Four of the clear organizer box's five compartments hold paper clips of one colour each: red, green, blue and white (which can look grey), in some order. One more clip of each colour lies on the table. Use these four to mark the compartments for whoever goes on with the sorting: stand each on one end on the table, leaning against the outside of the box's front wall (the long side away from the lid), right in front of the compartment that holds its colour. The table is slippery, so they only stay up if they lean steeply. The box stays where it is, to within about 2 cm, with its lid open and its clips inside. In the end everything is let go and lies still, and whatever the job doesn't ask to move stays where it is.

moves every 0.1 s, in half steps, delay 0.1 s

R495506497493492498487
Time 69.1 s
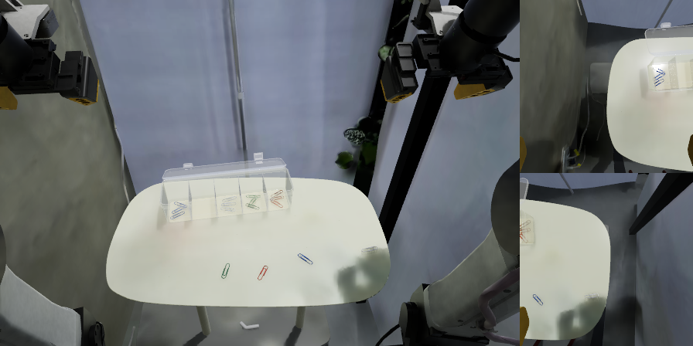C541 R562568370495589545599501511094 L426564360495586550600500510094

R490514495487482498487
R478528493483474496480
R467532492486468496486
R456546485486468496480
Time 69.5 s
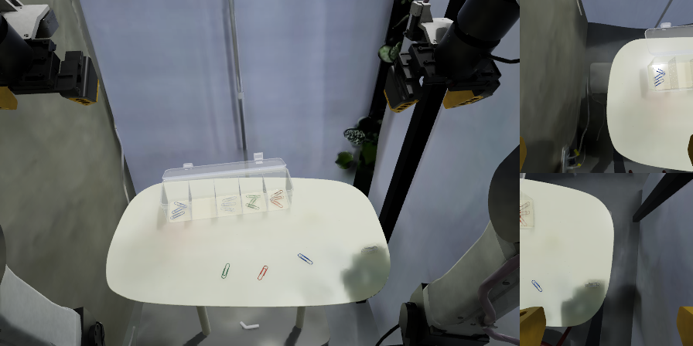C541 R560573369492593536598501519068 L426564360495586550600500510094

R451560479483470496486
R462546483490478495494
R464540486495480494487
R462544483496480493487
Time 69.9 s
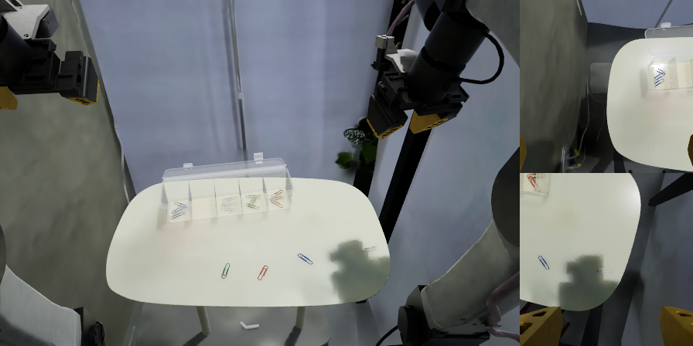C541 R552583366489597524595503532048 L426564360495586550600500510094

R461546478495480494493
R461550478495482494486
R459552480495484494486
R456554480495484494494
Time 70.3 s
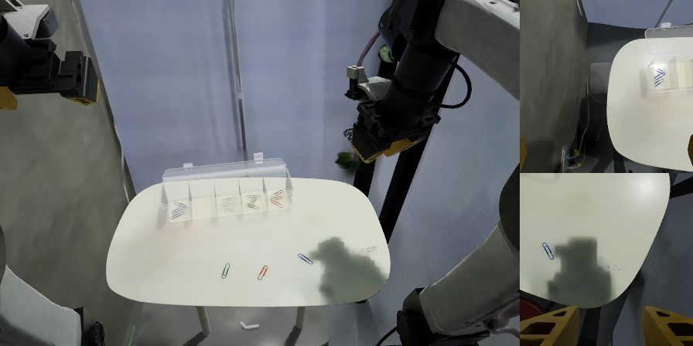C541 R545594362490598516590502543029 L426564360495586550600500510094

R458556478494484492500
R458556478495486491500
R458560478494486492500
R458562481494486492500
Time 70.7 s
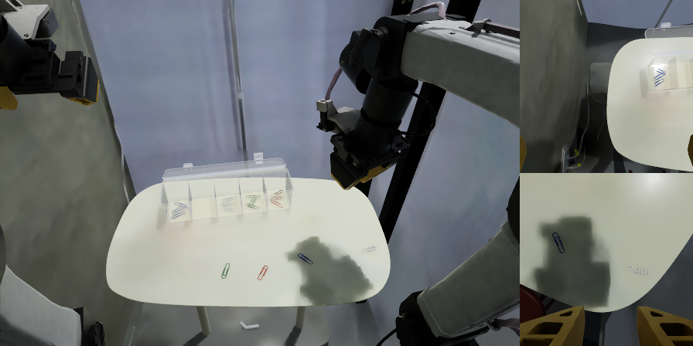C541 R537605358492599510585502553029 L426564360495586550600500510094

R458566481492486491500
R462564483489486491500
R462564483488484489500
R462564483490484488500
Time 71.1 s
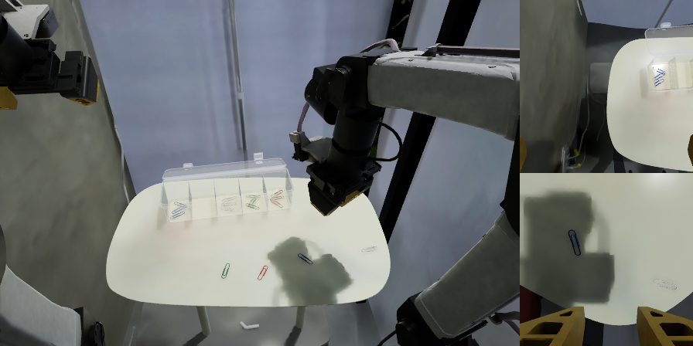C541 R530616355495600503579502561029 L426564360495586550600500510094

R469554485492486491500
R474548488492486491500
R478540493494486490500
R478538493494484490500
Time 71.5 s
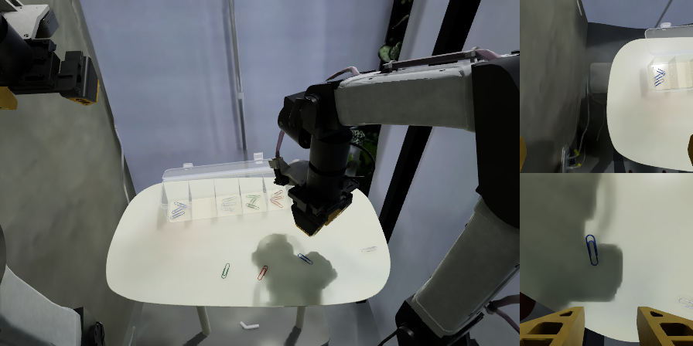C541 R524625352500600497574502568029 L426564360495586550600500510094

R488524495496490493500
R490520498495486491500
R492520499495484491500
R490520501495482491500
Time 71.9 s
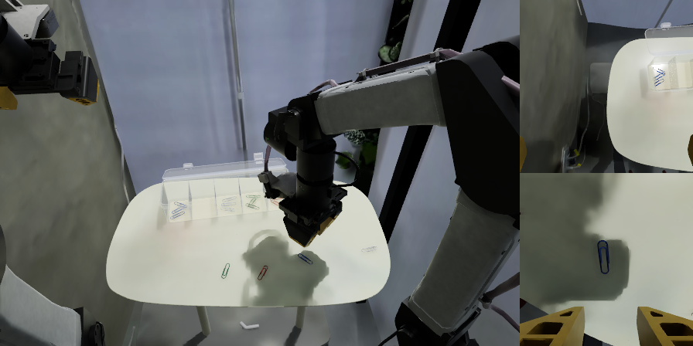C541 R523630350506600492570502572029 L426564360495586550600500510094

R492512506499486496500
R492510509503490497500
R492510512504492499500
R494514508503494500500
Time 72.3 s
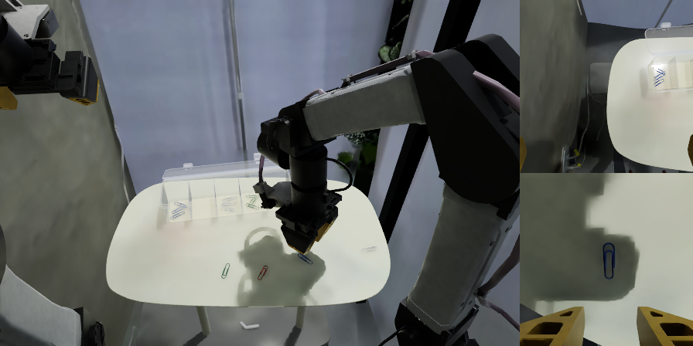C541 R522632350508599491567501574029 L426564360495586550600500510094

R497514505503494500500
R500512503
R498506501
R500504503
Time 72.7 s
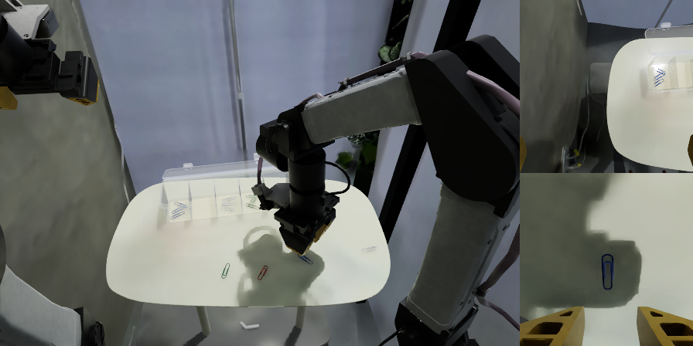C541 R522633351508599492566501575029 L426564360495586550600500510094

R500504503
R500504503
hold
hold
hold
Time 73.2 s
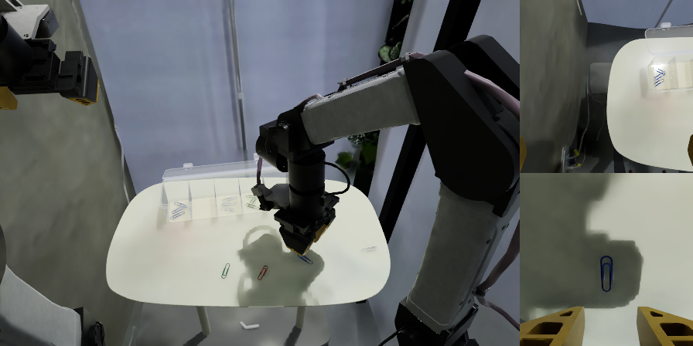C541 R522634351508599492565500576029 L426564360495586550600500510094

hold
hold
R497516497496500495500
R498528494492500491500
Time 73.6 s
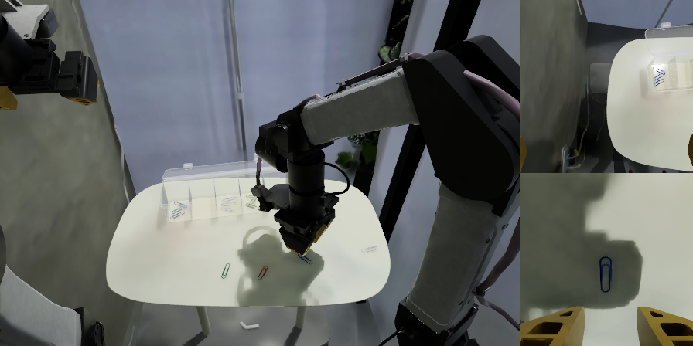C541 R522635351509599492564500576029 L426564360495586550600500510094

R498534494491500489500
R497524500494502492500
R495516504
R495512507
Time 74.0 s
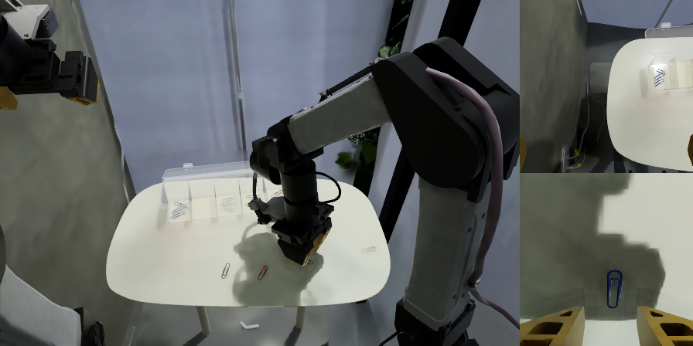C541 R522640349515598486563501578029 L426564360495586550600500510094

R495512507
R497512503
R502514499
R502514499
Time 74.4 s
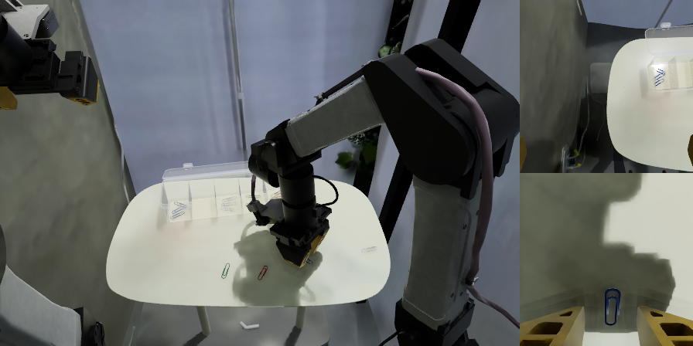C541 R521642350514598488563501578029 L426564360495586550600500510094

R502510499
R502508499
R502508499
R502508499
R502508499
R502508499
R502508499
R502508499
R502508499
R502508499500504500478
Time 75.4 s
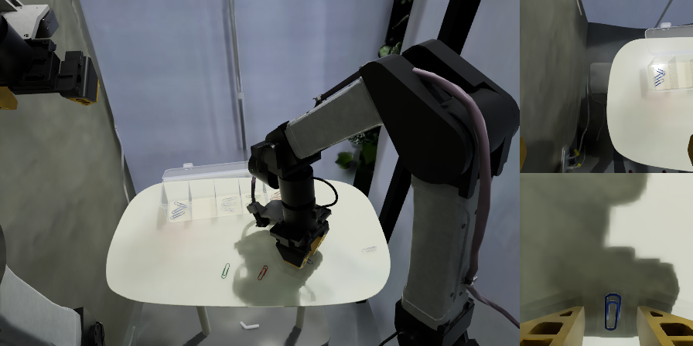C541 R521643350514598488563501578029 L426564360495586550600500510094

R502508499500504500478
R500508494497504500491
R502508493
R502508493
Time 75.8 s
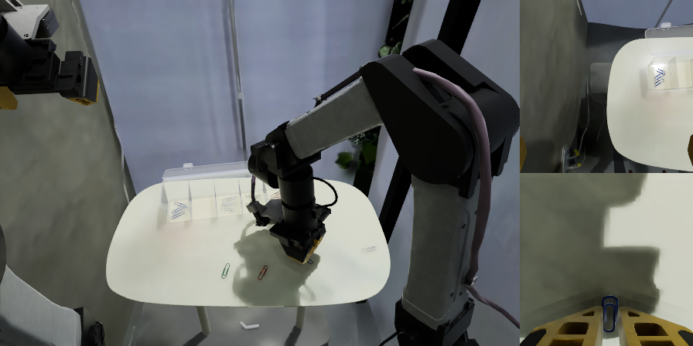C541 R521643351514598489563499578007 L426564360495586550600500510094

R502508493
R502508493
R502508493
R502508493
R502508493
R502508493
R502508493
R502508493
R502508493
R496498493497504500495
R492486494497504500495
R477478498506512510495
R463472506518518521506
R445464510527526532500
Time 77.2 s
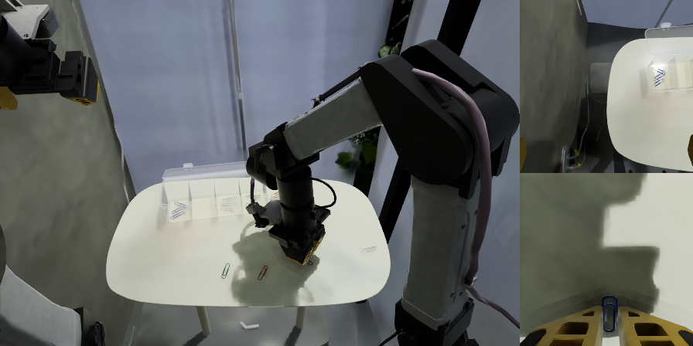C541 R520643351513599491565498576007 L426564360495586550600500510094

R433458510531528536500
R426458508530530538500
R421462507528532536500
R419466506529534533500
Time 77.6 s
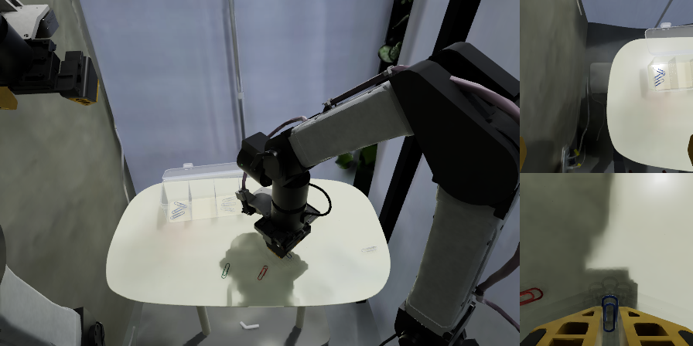C541 R508639353494599510572497569007 L426564360495586550600500510094

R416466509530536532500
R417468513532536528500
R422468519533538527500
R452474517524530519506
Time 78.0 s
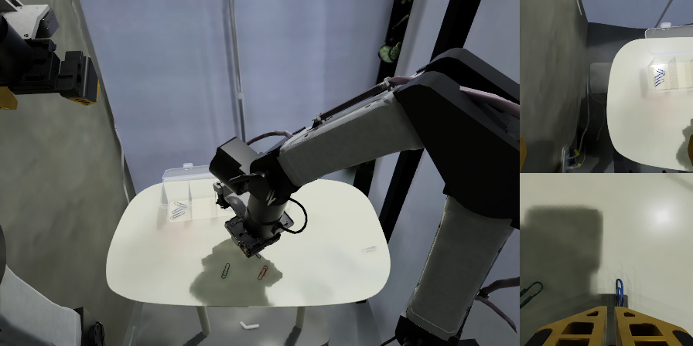C541 R492636354479594528580500560003 L426564360495586550600500510094

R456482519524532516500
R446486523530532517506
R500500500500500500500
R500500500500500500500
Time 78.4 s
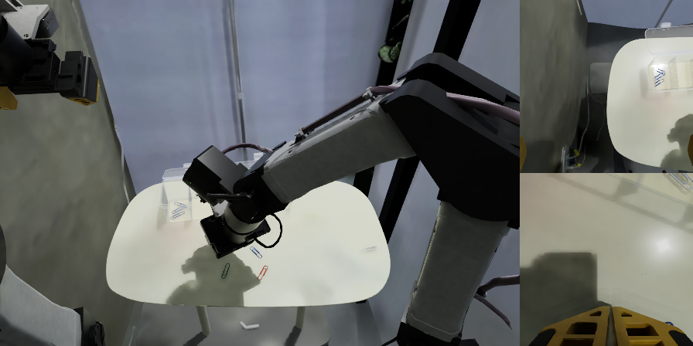C541 R484636354476589539585500553000 L426564360495586550600500510094

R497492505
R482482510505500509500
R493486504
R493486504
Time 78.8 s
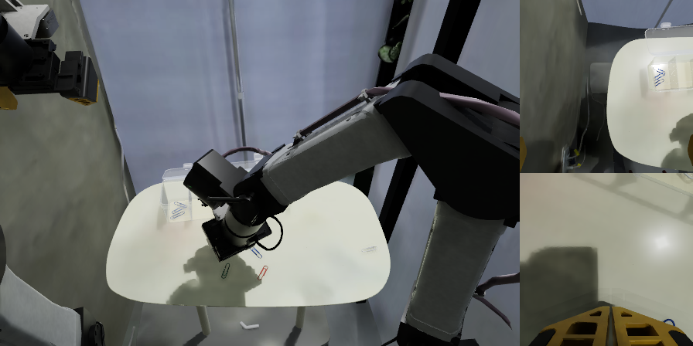C541 R485637354476589538584500553000 L426564360495586550600500510094

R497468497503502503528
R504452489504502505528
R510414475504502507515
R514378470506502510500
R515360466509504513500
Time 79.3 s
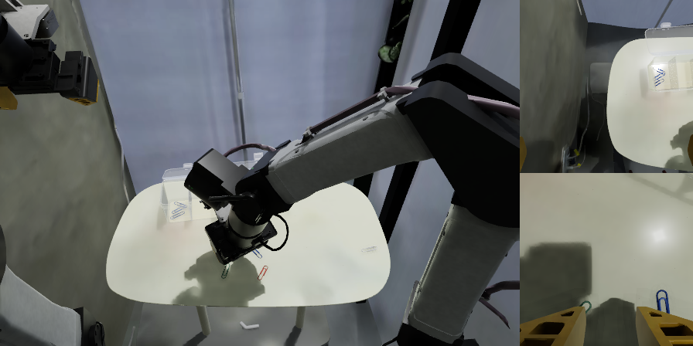C541 R490631348480592535583497555028 L426564360495586550600500510094

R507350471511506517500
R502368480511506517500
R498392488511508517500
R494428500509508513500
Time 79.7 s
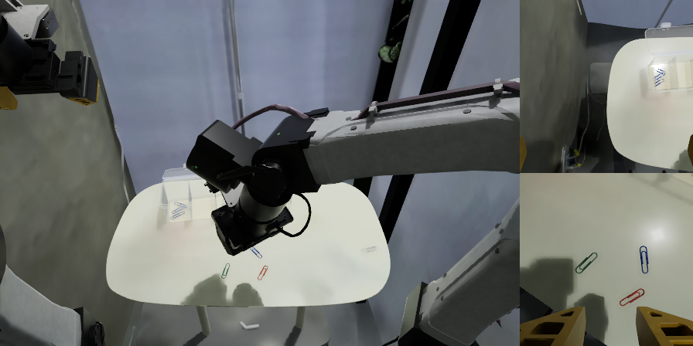C541 R493614342477590537583498556028 L426564360495586550600500510094

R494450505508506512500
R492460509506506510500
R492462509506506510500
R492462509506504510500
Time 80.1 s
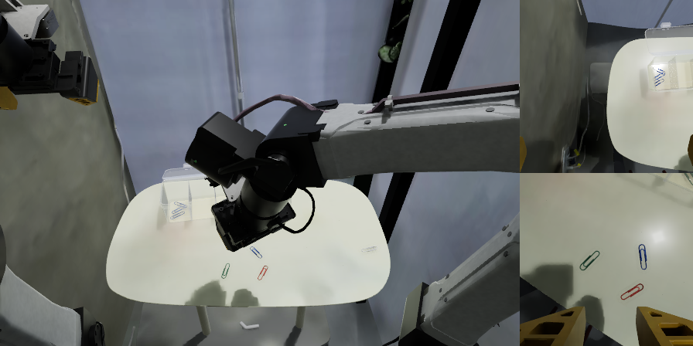C541 R493613341477590537584499555028 L426564360495586550600500510094

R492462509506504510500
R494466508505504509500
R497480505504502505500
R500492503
